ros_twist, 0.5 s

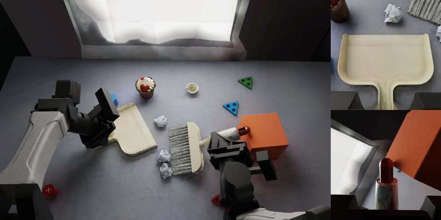R 500 -141 68, 97 -17 -18, -23 -45 -86, 32. L 531 188 18, 23 -51 -83, -91 -41 0, 22. Camera 154 7 771, 54 -1 -84, -3 -100 0

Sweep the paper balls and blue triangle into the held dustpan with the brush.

right_twist: {linear: {x: 0.077, y: 0.016, z: 0.182}, angular: {x: -0.35, y: -0.24, z: 0.54}}
right_gripper: {position: 0.000}
left_twist: {linear: {x: -0.147, y: 0.041, z: 0.075}, angular: {x: 0.01, y: -0.06, z: 0.30}}
left_gripper: {position: 0.000}
